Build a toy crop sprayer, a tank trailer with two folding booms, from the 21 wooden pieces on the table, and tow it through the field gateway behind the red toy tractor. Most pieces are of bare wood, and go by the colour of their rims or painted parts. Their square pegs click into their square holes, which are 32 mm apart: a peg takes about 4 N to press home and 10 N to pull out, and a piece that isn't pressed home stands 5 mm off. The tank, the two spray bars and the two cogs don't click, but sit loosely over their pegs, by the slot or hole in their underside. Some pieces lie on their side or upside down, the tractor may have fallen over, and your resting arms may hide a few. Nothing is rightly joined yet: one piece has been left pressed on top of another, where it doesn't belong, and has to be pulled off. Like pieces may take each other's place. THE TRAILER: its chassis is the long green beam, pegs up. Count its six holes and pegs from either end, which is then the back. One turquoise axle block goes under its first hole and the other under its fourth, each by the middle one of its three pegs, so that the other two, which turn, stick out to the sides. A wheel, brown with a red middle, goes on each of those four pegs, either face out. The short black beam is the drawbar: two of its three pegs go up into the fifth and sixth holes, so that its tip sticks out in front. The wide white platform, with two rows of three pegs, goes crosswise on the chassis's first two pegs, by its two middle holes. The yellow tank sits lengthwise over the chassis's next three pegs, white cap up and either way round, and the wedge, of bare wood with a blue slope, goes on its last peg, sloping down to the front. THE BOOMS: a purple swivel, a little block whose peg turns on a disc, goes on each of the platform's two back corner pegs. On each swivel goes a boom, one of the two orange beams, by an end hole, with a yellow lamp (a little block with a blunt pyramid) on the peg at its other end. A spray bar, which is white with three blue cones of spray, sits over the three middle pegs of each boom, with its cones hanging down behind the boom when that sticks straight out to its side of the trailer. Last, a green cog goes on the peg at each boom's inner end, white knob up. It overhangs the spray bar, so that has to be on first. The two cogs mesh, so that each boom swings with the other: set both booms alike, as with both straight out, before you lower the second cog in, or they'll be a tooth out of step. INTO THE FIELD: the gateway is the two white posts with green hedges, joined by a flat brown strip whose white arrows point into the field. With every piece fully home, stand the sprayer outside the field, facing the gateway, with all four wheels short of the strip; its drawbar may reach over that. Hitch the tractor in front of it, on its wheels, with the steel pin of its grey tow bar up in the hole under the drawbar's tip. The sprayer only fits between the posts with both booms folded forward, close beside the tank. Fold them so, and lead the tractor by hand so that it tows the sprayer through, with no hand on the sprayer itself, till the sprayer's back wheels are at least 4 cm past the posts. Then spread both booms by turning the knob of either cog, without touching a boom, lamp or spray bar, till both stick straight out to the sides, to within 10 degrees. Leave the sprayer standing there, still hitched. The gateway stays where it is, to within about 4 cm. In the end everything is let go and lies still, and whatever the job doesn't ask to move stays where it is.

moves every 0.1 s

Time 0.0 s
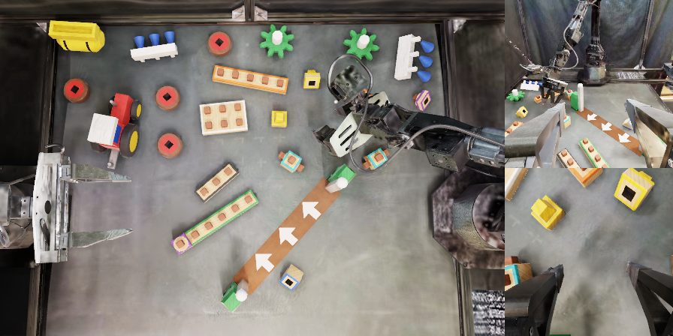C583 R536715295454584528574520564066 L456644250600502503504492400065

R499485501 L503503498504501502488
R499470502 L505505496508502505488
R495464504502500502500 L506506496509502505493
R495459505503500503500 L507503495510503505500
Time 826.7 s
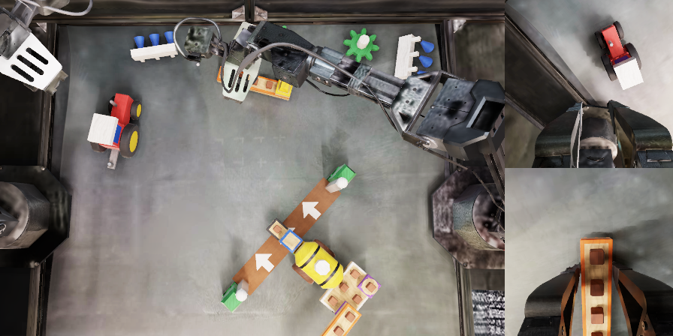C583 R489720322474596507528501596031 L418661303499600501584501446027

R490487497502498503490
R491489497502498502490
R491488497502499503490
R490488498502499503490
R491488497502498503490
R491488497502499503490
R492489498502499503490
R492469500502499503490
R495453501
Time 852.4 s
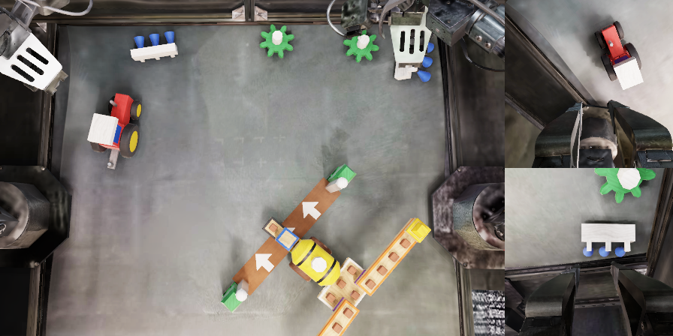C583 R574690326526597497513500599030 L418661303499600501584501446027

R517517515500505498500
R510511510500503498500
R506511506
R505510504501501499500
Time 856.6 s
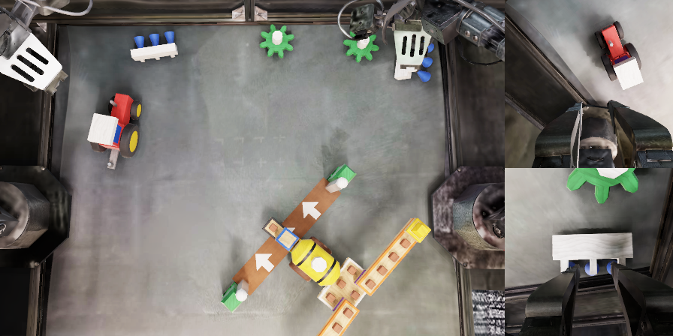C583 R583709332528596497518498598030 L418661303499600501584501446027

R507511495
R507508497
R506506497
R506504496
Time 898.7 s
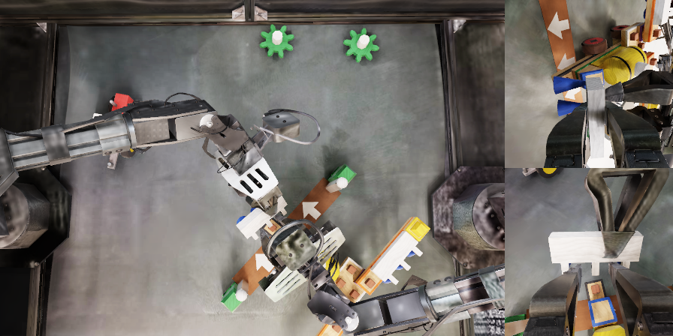C583 R506688245450564559578502563026 L509684251544573447551432448015

R496508504 L504487498500501496490
R498506502 L504487497500501496490
R499505502 L504487497500501496490
R499503501 L503488498501501497490
R499504502 L503489497500501497490
R499503502 L504487497500501496490
R499503502 L504487497500501496490
R499503501 L504488498501501496490
R499503502 L503488498501501497490
R499503501 L504488497500501497490
R499502502 L504487497500501496490
R499502501 L504487498500501496490
R499503501 L504487497500501496490
R500503502 L503486497501501496490
R499503501 L504487497500501497490
R499503502 L503488498500501497490
R500503502 L503488498500501497490
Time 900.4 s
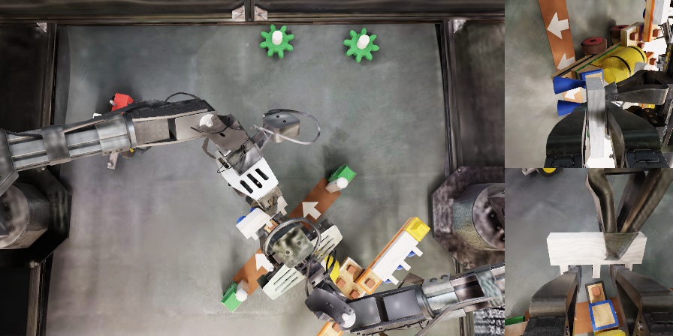C583 R505689245450564559577502563026 L509683251544573447551432448015

R499503501 L503488499501500497490
R499503502 L504487498500500497490
R499504502 L504488498500501496490
R499505502 L503488496500501496490
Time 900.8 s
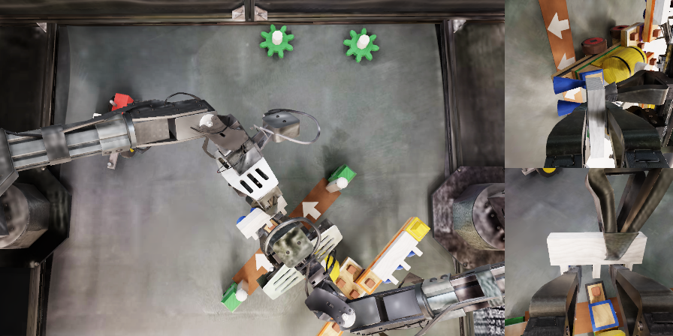C583 R505690245450564559577502563026 L509683251544573447551432448015

R499505502500501499473 L504488497501501496490
R499503503501502499473 L503488497500501497490
R499503503500501500486 L502488496500502497490
R498503501500501500493 L502488497500501497490
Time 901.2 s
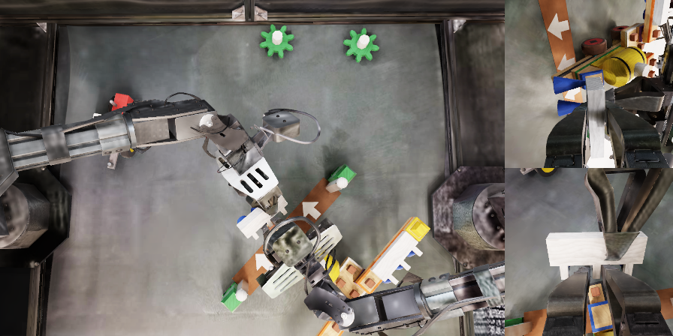C583 R505690246451564559578502563008 L509683251544573448551432448015

R499503501501501499493 L503488497500501497490
R499502502501501500493 L503488497500501497490
R499503501 L503488497500501497490
R499503500 L504488496500501497490
R499502500 L503488496500501497490
R500502500 L503487497500501496490
R500503501 L504488497500500497490
R499502501 L504487497500501496490
R500503501 L504487497500501497490
R500502501 L503487498500501497490
R499503502 L503487497500501497490
R499501500 L504487497500501496490
R500503500 L504487496500501497490
R499502501 L504487497500501496490
R499502501 L503488496500501497490
R499502501 L504487496500501496490
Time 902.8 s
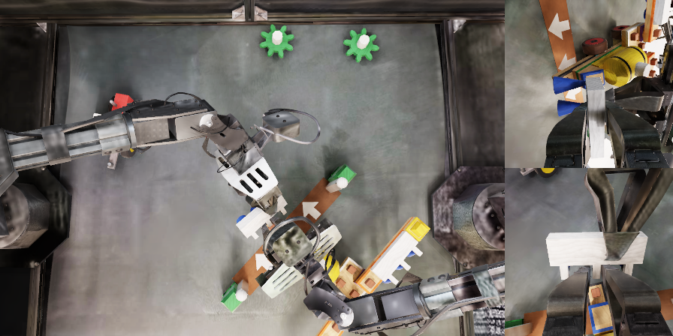C583 R505690246451564559578502563008 L509684251544573448551432448015

R500502501 L504487497500500497490
L504486496499501496490
R500502500 L504486496499501496490
L503487495499501497490
L503486496499501497490
R500502499 L504488496499500497490
L504487496499500497490
R500502500 L504487496499500497490
L504487497499500497490
R500503501 L504487496499500497490
L504486496500501496490
L503488496499501497490
L504487496499500497490
R500502499 L504486496499500497490
L504487496499500497490
L504487495499501497490
L504487496499500497490
L504487497499500497490
L505486496499500496490
L504487496499500497490
L504487496499500497516
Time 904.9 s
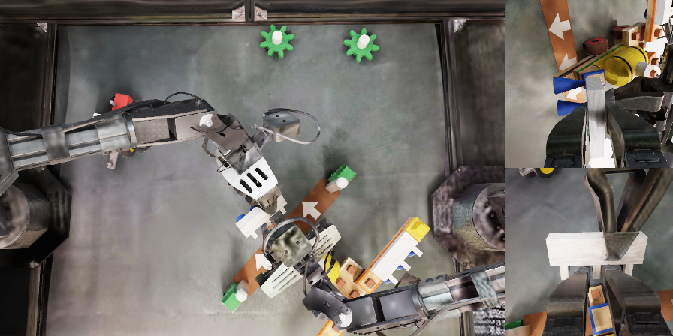C583 R505690246451563560578502562008 L509684251544573448551432447015

L504487495499500497516
L504486496499500496512
R499497500 L504487496500501497500
R499498498 L504487497500501496500
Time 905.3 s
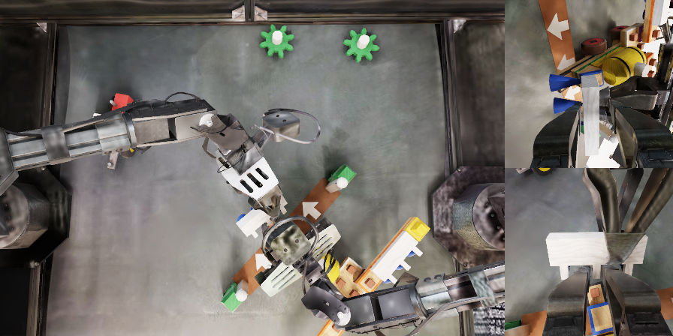C583 R505691246452564560579501562008 L509683251544573447551431448029

R500498499 L503489497500501497500
R499496499 L503489497500501497500
R499497499 L499483503501501497500
R500497500 L495481508
R500497500 L494478511501500497500
R499497499 L496481511501500497500
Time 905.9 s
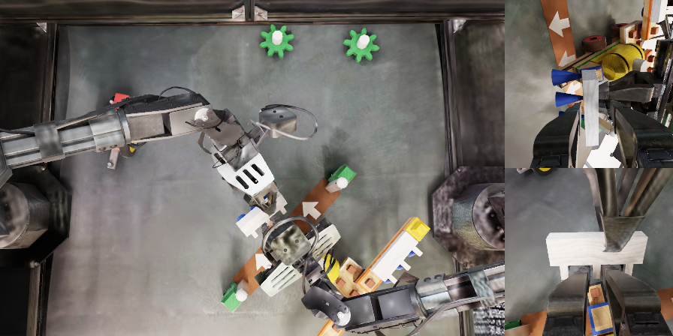C583 R505691246452564560579501562008 L507681252544573447551432448029

R499497499 L493479513501500498500
R500498499 L489475514
R499497499 L494475511502500497500
R499497499 L498483508
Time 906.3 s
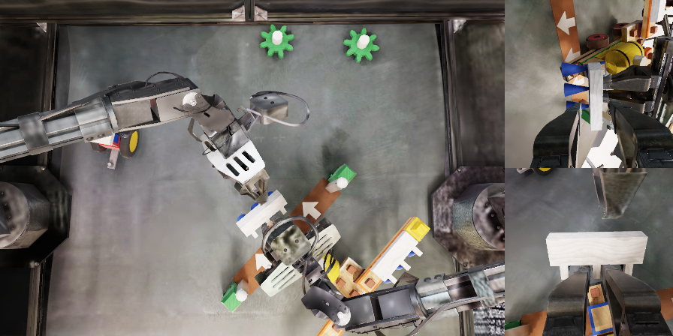C583 R505691246452564560579501562008 L504678257543574448552432448029

R500497499 L502486502501500497500
R500498499 L503487500501501497500
R500497500 L503487499500501497500
R500498500 L504486499500501497500
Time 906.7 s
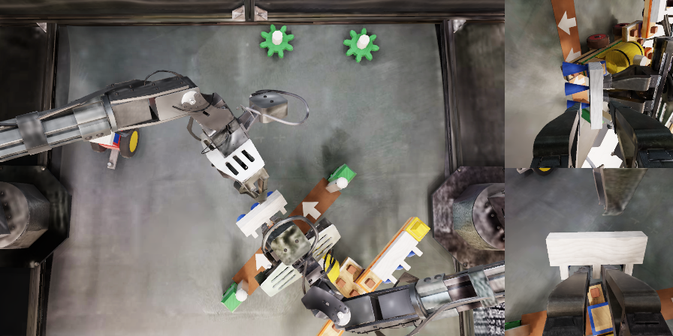C583 R505691246452564560579501562008 L503677257543574448552433447029

R499497499 L503488499500500497500
R500497500 L503489501501500497500
R500498500 L503490500501500497500
R500498500 L503488499501500497500
R499497499 L503490498500500497500
R499497499 L504489498500501497500
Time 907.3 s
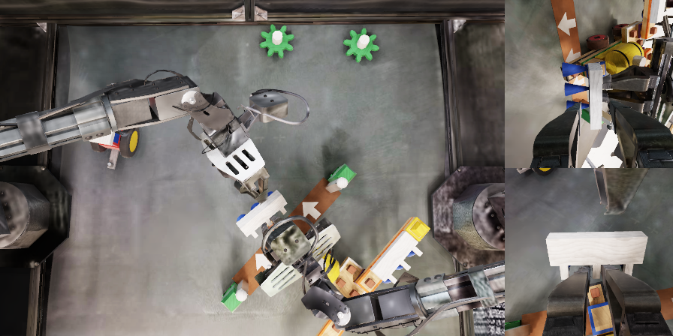C583 R505691246452564560579501562008 L504677257543574448552433447029

R500497500 L503489499500501497500
R500497500 L502490499500501497500
R500498500 L503490499501501497500
R500497499 L503490499501500497500
R499497499 L503489498501501497500
